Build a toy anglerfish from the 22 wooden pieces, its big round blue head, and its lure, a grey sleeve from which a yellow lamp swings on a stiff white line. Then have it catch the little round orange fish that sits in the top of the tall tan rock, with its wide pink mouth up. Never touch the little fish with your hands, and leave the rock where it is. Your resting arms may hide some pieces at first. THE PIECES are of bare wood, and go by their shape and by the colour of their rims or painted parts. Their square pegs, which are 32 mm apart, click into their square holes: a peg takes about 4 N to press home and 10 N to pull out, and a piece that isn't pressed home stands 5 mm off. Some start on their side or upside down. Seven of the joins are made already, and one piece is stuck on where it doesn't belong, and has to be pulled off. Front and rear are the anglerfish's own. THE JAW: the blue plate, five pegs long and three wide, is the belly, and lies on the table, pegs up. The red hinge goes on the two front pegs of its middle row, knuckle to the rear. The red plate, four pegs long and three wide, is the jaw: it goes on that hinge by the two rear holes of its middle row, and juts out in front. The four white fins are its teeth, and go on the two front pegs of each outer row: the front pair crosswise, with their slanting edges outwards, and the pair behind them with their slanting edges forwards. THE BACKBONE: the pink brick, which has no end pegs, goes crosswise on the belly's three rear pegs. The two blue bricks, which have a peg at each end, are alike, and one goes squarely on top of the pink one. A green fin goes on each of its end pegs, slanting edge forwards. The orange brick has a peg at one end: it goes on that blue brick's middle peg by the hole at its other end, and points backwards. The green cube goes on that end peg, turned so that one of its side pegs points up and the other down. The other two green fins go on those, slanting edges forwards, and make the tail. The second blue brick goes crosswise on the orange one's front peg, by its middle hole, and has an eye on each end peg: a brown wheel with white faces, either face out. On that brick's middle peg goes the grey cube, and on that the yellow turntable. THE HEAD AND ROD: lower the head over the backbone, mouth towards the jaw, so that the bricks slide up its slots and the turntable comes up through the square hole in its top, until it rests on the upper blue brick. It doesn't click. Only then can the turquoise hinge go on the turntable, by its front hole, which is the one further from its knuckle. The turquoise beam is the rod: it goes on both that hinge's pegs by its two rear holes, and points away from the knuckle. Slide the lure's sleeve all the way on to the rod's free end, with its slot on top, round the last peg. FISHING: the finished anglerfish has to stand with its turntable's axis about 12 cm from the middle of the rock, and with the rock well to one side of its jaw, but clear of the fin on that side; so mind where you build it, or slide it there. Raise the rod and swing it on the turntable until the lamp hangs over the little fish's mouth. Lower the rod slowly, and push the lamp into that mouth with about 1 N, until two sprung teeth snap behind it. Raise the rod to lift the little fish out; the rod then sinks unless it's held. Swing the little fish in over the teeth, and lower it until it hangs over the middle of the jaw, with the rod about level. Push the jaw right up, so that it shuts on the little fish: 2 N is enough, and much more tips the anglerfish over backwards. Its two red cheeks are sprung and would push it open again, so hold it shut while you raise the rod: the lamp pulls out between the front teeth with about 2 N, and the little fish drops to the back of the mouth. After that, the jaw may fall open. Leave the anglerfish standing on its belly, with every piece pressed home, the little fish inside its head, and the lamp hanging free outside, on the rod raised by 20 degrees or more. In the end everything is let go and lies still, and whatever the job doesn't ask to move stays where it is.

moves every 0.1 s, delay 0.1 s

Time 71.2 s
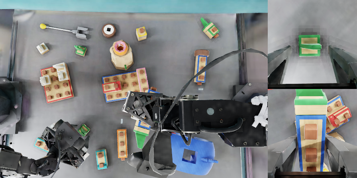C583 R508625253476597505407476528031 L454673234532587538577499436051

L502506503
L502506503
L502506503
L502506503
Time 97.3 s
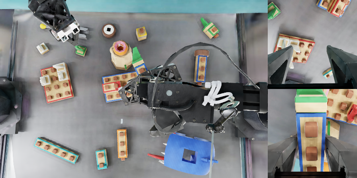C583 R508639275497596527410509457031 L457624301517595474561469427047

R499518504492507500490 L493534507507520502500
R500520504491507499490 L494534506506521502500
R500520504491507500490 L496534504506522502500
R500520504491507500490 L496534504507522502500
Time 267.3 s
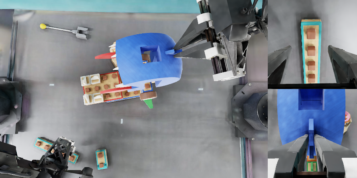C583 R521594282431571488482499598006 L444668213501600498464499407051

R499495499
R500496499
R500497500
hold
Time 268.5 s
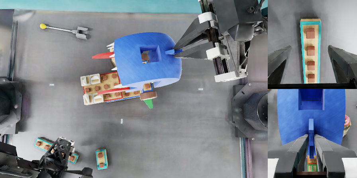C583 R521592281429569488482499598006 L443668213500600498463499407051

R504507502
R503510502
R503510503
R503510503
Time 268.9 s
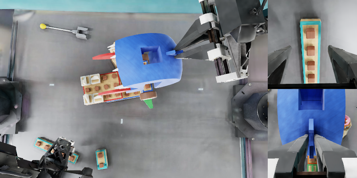C583 R521593281429569488481498598006 L443668213500600498463499407051

R503510503
R502510502
R502510503
R502510502
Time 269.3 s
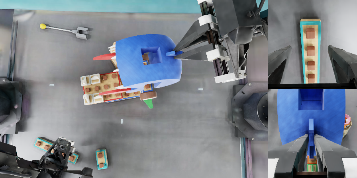C583 R521594281429569488481498598006 L443668213500600498463499407051

R502511502
R502510502
R503510502
R503511502
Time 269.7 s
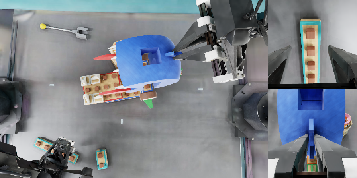C583 R521596281429569488481498598006 L443668213500600498463499407051

R503513502
R503513502
R503511502
R503511502
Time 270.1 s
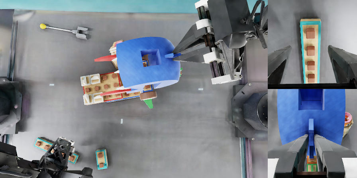C583 R521598281429569488481498598006 L443668213500600498463499407051

R503513502
R503513502
R503514502
R503514502
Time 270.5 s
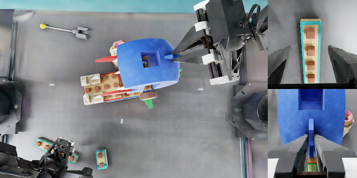C583 R521600281429569488481498598006 L443668213500600498463499407051

R503513502
R502514502
R502515502
R503513501
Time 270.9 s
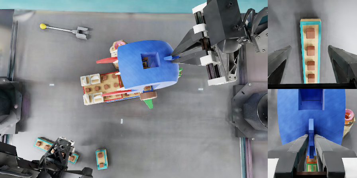C583 R521602281429569488481498598006 L443668213500600498463499407051

R503513502
R503514502
R502513502
R502514502
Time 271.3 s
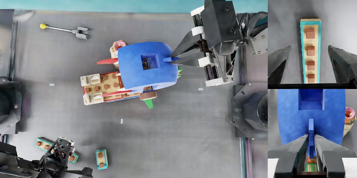C583 R521605281429569488481498598006 L443668213500600498463499407051

R503515501
R503514501
R503514502
R503515502
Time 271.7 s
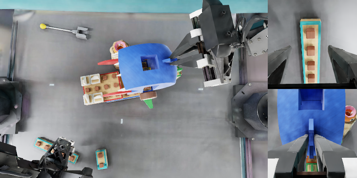C583 R521608281429569488481498598006 L443668213500600498463499407051

R502514502
R502515502
R502515502
R502515501
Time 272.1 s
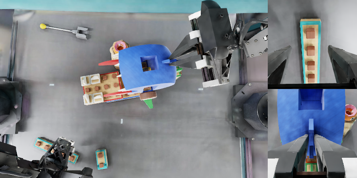C583 R521610281428569488482497598006 L443668213500600498463499407051

R502516502
R503517501
R502516502
R502516502
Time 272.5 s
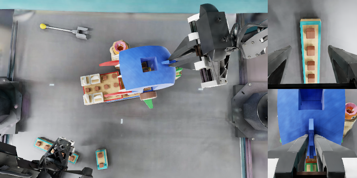C583 R521612281428568489482497598006 L443668213500600498463499407051

R502518502498500497495
R502517501
R502518501
R503517502
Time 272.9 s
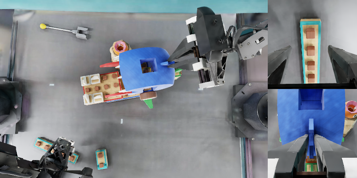C583 R521614281428569488481498598006 L443668213500600498463499407051

R502516502
R502517502
R503518502
R503517502
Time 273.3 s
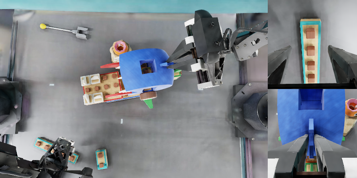C583 R521617281428569488481498598006 L443668213500600498463499407051

R503517501
R503517502
R503516502
R503516502
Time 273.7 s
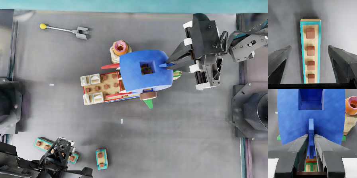C583 R521620281428569488482498598006 L443668213500600498463499407051

R503517501
R503516501
R502516501
R501515502
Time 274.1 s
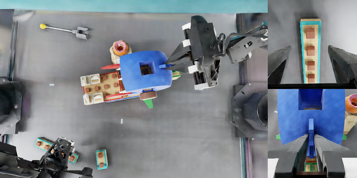C583 R521622281428569488482498598006 L443668213500600498463499407051

R501513502
R502511501
R502510501
R503510502
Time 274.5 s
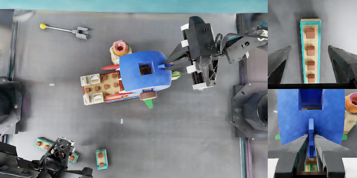C583 R521623282428569488482498598006 L443668213500600498463499407051

R503510502
R502509501
R502507500
R502504500
R502503500
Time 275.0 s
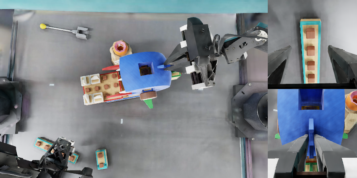C583 R521625282429569488482499598006 L443668213500600498463499407051

R502503500
R502503501
R501502501
hold
hold
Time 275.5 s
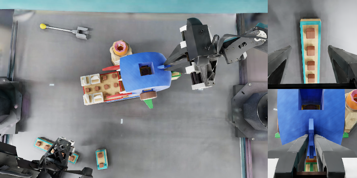C583 R521626282429570487482499598006 L443668213500600498463499407051

hold
R501500500
R500500499
R500502499
R501502499
R501503499
R500502499
R499502499
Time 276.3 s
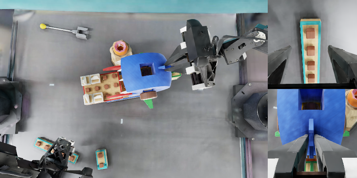C583 R521627282430570487482499598006 L443668213500600498463499407051

R500502499
R499502499
R499503499
R499503499
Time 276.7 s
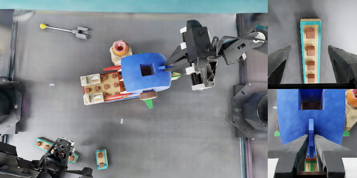C583 R522627282430570488482499598006 L443668213500600498463499407051

R499503500
R499503499
R499503499
R499505499
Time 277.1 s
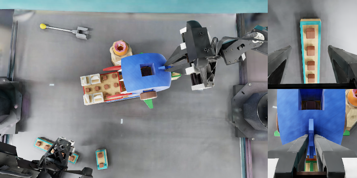C583 R522628282430570488482499598006 L443668213500600498463499407051

R500507499
R499508499
R500509499
R500500500
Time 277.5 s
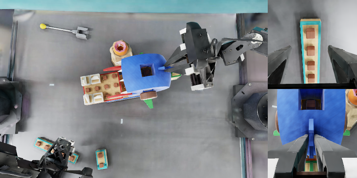C583 R522629282429570488482499598006 L443668213500600498463499407051

R500500500
hold
hold
hold
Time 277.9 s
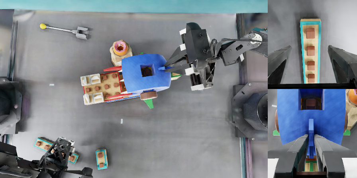C583 R522630282429570488482499598006 L443668213500600498463499407051

R499500500
R498500499
R499503499
R499506498
R499509498
R500511498
R500511498
R501513498
R501512498
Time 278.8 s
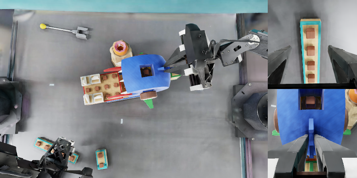C583 R522631282429569488482499598006 L443668213500600498463499407051

R501513498
R500513498
R501515498
R500510498
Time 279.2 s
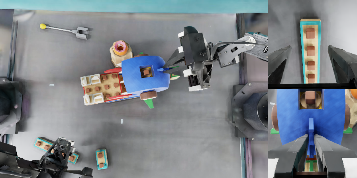C583 R522634282429570488482499598006 L443668213500600498463499407051

R500510498
R500509498
R499510498
R498509499
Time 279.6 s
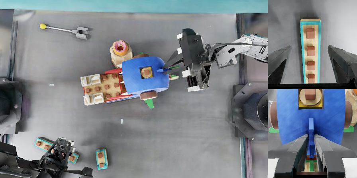C583 R522637282429570488482499598006 L443668213500600498463499407051

R499507498
R499503498
R499501498
R499502498
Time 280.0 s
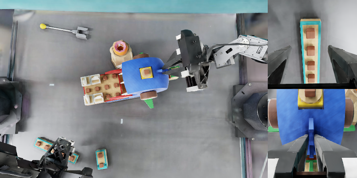C583 R522639282430570487482499598006 L443668213500600498463499407051

R499502498
R499501499
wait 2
R500502498501500501517 L499502500
R500502498501500501517 L498505501
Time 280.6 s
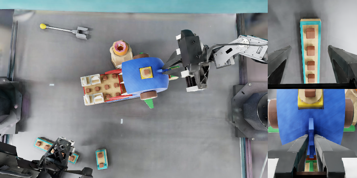C583 R522639282430570488482499598006 L443668213500600498463499407051

R500501498500500500513 L498507501
R499498497 L498508501
R499498498 L498508501
R499498499 L498507501
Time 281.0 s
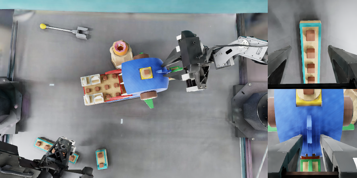C583 R522639282429570489483498598021 L443669213501600498463499407051

R499498499 L498508501
R498498499 L498508500
L498510500
R499498499 L498511500
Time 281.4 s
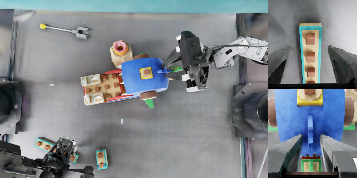C583 R522639282430570488482498598021 L444672213501600498463499407051

L498508500
L498507500
L497508501
L497509501
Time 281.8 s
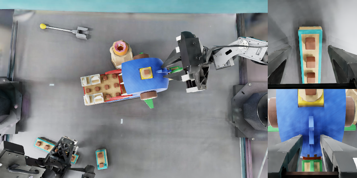C583 R522639282430570488482499598021 L444674212501600498463499407051

L497508501
L498509501
L498508500
L498505501
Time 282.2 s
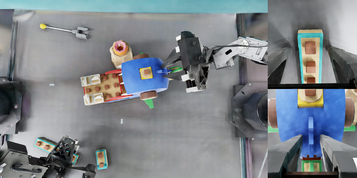C583 R522639282429570488482499598021 L444677212501600498463498407051

L497503501
L497502501
L497501501
L497501501
L497501501
L498501500
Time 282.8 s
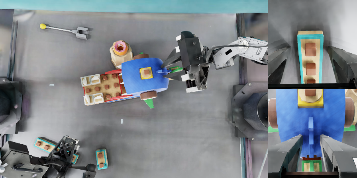C583 R522639282429570488482499598021 L444678212500600498463499407051

hold
hold
hold
L500500500500500501460
L500500500500500501460
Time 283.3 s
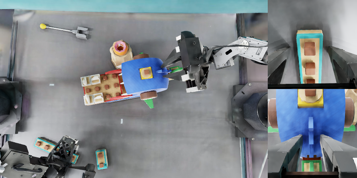C583 R522639282429570488482499598021 L443678212500600498463499407044

L500500500500500500464
L501500500500500500470
L501500500500500500470
L501500500500500500470
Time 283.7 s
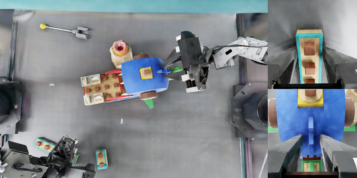C583 R522639282429570488482498598021 L443678212500600498464498407031

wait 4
R507494501 L500491500
R514487502500500501500 L500483500
R516484503503505507500 L503475500500505499490
R514487505506510512500 L507470498499511498490
R512491501507512515500 L512471498499515498490
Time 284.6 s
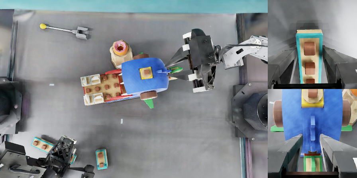C583 R525634282425566491484495599022 L442675213497600500460499408031

R512492497508512515500 L516473497499516497490
R512492490509512515500 L521477498499516497490
R512493485510511514500 L524480498498517497490
R515495480509511510500 L526483498498517497490
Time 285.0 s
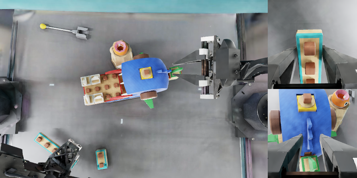C583 R528628280413549510500481598022 L446668212498600500441498419031

R518499477507512506500 L527487499499516498490
R514500482506509502500 L527489499500516499490
R511504487503506498500 L519491499500510499490
R510510492499503493500 L511493500499504498490
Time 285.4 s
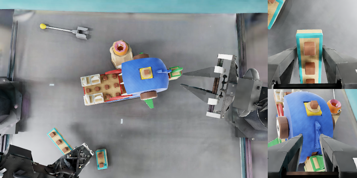C583 R533624273411538524513471595022 L454664212498600499425498433031

R514512485497504489500 L514493499499507498490
R517511479492504484500 L521491499499513498490
R516508474491502480500 L526490499499516498490
R513507478489502479500 L527490499500516498490
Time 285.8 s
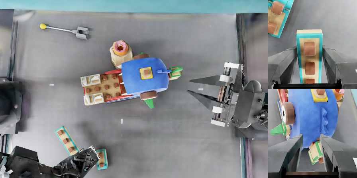C583 R538627268418550527512470595022 L458663211498600499417498444031

R511506481489501479500 L527489499500516498490
R510504484490500480500 L527489499499516498490
R508504486490500481500 L526490499499516498490
R504504490493500486500 L520491501499510498490
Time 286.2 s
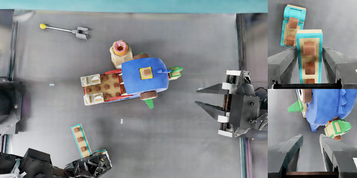C583 R543627262433571520507480598022 L466661211498600499407498463031

R503504491493499487500 L516496500499510498490
R504504493492499487500 L514499499499511498490
R503503495493500488500 L513500499499510498490
R502503498494500490500 L510500500499506498490
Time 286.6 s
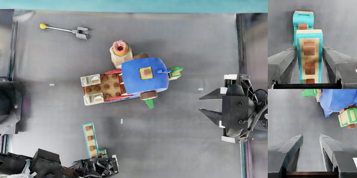C583 R545628257445583511503489599022 L470662210498600499403498477031

R501503498495499492500 L508501500499503498490
R501503499495500493500 L506502500
R501503499495500493500 L506502500499502498490
R501503498495500493500 L506503501499502498490
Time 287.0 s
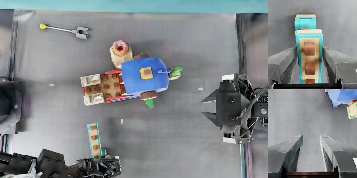C583 R547628256452587505501495600022 L471664210498600499402498482031

R500502500497500495500 L505500501
R499502502499500497500 L504497501
R498502503 L503496501
R498502504 L503496502
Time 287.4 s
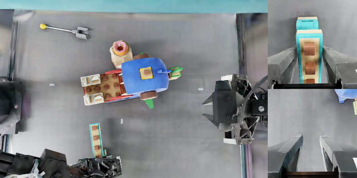C583 R547628254457590500500500600022 L472666210498600499401498484031

R498502504 L503496501
R498502504 L503496501
R498502503 L503496501
R499501502 L502496501
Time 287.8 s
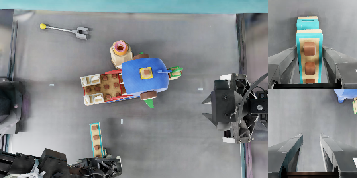C583 R547629255457590500500500600022 L472666210498600499401498484031

L502496500
L501496500
L500497500
L501497499
L500498500
L500498500
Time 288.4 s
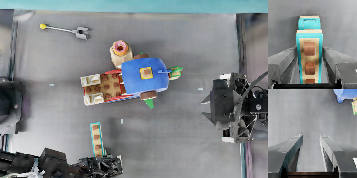C583 R547629255457590501500499600022 L472666210499600498401499483031

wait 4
L500502500
L499503500
L499505500
L499507500
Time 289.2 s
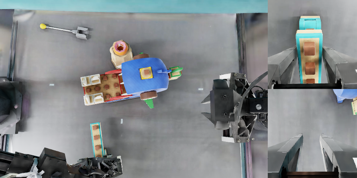C583 R547629255457590501500499600022 L473665210500600498401500483031

L498507500
L498506500
L497506500
L497506500
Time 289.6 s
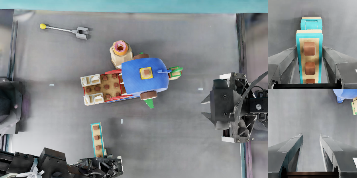C583 R547629255457590501500499600022 L473665210501600498401500483031

L497506500
L497506501
L497506500
L498505500
L498504500
L498503500
hold
